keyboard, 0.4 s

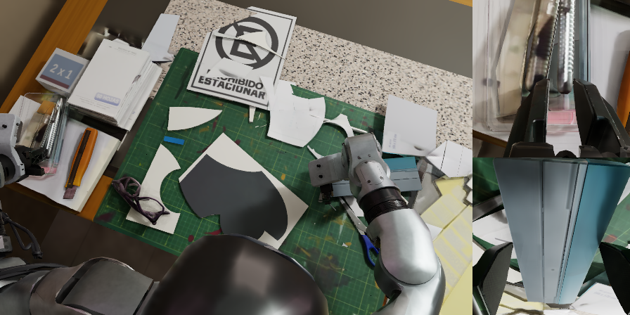R 245 690 170, 26 97 1, -8 1 100, 70. L -398 665 215, 5 84 55, 100 -1 -7, 19. Camera 718, 0 96 29, 100 0 0

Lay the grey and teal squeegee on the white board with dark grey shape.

R> a2 r10 s2 x41 L> x1
